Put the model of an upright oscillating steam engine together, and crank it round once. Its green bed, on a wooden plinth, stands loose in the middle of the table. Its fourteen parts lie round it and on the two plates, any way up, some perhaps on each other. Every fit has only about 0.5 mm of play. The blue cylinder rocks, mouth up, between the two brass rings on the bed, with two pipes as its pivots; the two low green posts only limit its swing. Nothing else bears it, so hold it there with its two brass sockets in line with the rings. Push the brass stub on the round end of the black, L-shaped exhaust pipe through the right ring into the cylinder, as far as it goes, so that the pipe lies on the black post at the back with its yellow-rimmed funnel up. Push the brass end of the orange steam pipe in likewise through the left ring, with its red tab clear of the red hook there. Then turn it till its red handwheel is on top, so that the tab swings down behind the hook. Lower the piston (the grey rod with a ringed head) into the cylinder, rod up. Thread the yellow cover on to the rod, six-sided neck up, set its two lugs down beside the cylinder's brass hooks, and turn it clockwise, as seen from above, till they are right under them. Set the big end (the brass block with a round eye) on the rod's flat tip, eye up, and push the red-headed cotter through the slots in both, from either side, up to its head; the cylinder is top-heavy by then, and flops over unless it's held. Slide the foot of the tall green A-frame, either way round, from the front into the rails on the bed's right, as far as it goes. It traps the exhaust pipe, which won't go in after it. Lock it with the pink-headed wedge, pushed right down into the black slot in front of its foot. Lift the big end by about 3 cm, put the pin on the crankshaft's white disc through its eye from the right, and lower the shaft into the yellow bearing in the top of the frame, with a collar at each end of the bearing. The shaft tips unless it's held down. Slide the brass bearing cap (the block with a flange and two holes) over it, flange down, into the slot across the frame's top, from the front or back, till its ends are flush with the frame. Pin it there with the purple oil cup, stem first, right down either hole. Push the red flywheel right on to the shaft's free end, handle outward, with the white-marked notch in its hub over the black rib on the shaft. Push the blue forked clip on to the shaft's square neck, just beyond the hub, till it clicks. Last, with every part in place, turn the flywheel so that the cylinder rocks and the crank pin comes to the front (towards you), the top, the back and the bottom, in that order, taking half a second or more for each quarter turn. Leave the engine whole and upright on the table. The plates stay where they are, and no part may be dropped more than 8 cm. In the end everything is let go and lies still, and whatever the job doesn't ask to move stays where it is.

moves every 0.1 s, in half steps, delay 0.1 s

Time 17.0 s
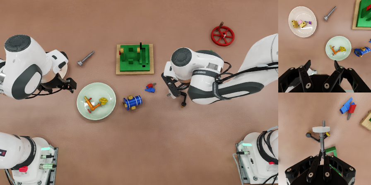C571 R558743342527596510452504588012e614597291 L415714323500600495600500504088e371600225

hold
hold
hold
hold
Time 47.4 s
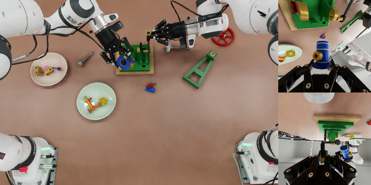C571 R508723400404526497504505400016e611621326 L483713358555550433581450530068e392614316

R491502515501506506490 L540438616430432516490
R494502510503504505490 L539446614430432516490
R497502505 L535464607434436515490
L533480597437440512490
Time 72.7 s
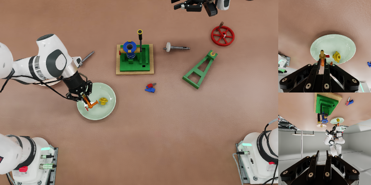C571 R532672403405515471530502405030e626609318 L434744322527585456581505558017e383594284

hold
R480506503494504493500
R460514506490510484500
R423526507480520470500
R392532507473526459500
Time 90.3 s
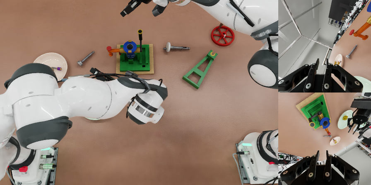C571 R480692409432573494466461414030e594622317 L443710348416492554517590540031e434625285

L396460464545424451500
L410474477545424451500
L424480486547424451500
L442490498547424449500
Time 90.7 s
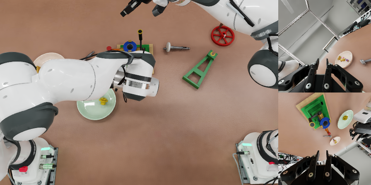C571 R480692409432573494466461414030e594622317 L426702345402503520516572568031e426617289

L456500507547424449500
L470512522548426446500
L481520532550426446500
L493532547550426446500
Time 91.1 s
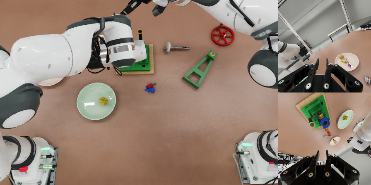C571 R480692409432573494466461414030e594622317 L414699349404524487500548588031e417612294

L504538555550426446500
L516548570551426448500
L527554582553426447500
L542568599553426449500
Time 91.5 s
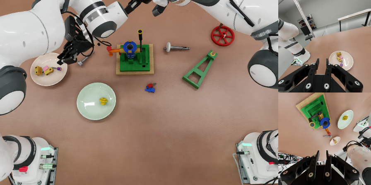C571 R480692409432573494466461414030e594622317 L410704358422552466476526594031e407608298

L554580614553426449500
L572596628550428452500
L585610639546432455500
L597622647540440463500
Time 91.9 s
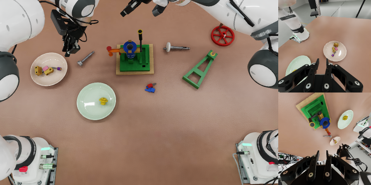C571 R480692409432573494466461414030e594622317 L412715373452579461447510584031e402608303

L606636651535448468500
L605638636527460477500
L601636623520468481500e571616577
L578616581511480487500e566598556
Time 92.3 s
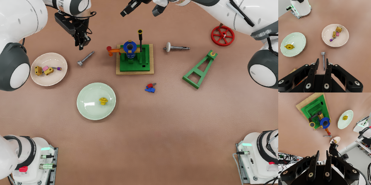C571 R480692409432573494466461414030e594622317 L422732391475591467428506570031e403615312

L552596551508490492500
L537560532505496497500
L533530525505498495500
L531510523504498493500
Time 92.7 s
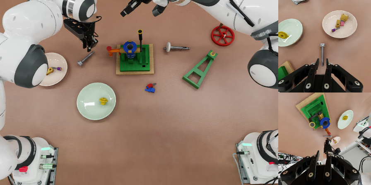C571 R480692409432573494466461414030e594622317 L426746396479592468425505566031e409624317

L529504526504498493500
L529504524502498493500
L530506521502498493500
L525508518
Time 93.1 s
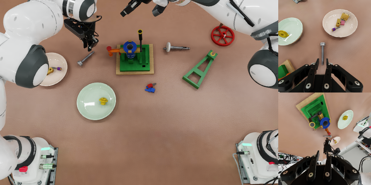C571 R480692409432573494466461414030e594622317 L428745397480593469424506565031e409625317

L516512513
L508512508
L501510504
L499504502
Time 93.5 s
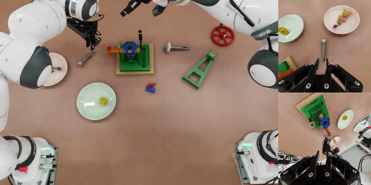C571 R480692409432573494466461414030e594622317 L430747399482593470424506565031e411626318

L498498499
L497494497
L499492496
L499494494
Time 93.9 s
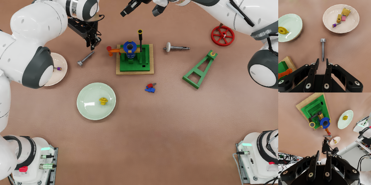C571 R480692409432573494466461414030e594622317 L430747400481593470424506565031e411628318

L499494494
L500494494
L500494494
L499494494
L500494494
L501494496
L499496496
L499496496
hold
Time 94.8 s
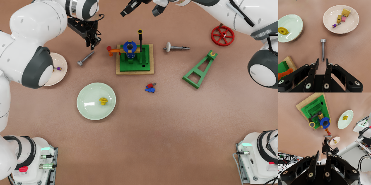C571 R480692409432573494466461414030e594622317 L430747399481593469424506565031e411627318

L499502496
L499502496
L499502496
hold
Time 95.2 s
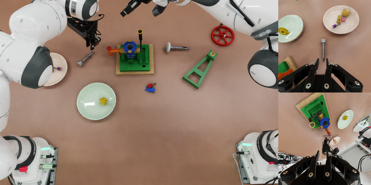C571 R480692409432573494466461414030e594622317 L430746399481593469424506565031e411627318

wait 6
L499502504
L499502504
L495516495505500503505
L493532487507500504505
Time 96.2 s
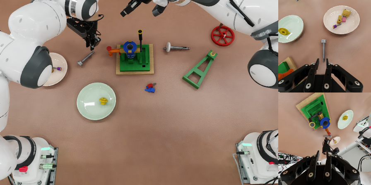C571 R480692409432573494466461414030e594622317 L430747399482593469424507565031e411627318

L489542480505500505505
L488546476503500505500e529506482
L489540480503500505500e533510483
L488536486
